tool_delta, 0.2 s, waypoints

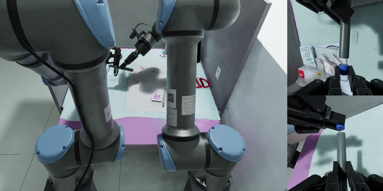R -101 628 841, -72 50 -48, -16 55 82, 15. L -190 605 832, -4 77 63, -11 63 -77, 15. Camera 756, 1 70 71, 100 -1 0

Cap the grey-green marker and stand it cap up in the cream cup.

R503501501500500500485 L503501501500500500485
